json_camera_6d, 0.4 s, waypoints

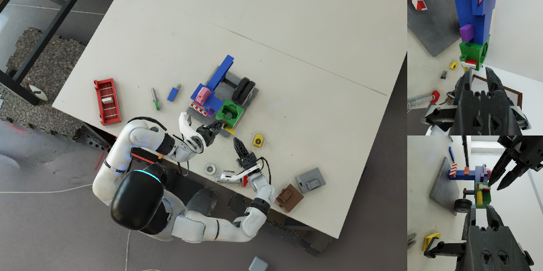R 112 19 1292, -47 -87 18, 2 -22 -98, 22. L 58 -36 1260, 69 -48 54, 23 -56 -80, 29. Camera 1398, 0 -23 -97
{"right": {"position": [0.112, 0.019, 1.292], "rotation": [-0.885, 0.451, -0.117, 0.019, -0.217, -0.976], "gripper": 0.022}, "left": {"position": [0.058, -0.036, 1.260], "rotation": [-0.689, -0.671, 0.273, 0.231, -0.560, -0.795], "gripper": 0.029}}

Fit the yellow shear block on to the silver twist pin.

{"right": {"position": [0.112, 0.019, 1.292], "rotation": [-0.884, 0.452, -0.116, 0.017, -0.217, -0.976], "gripper": 0.023}, "left": {"position": [0.050, -0.026, 1.257], "rotation": [-0.691, -0.671, 0.269, 0.234, -0.560, -0.795], "gripper": 0.030}}
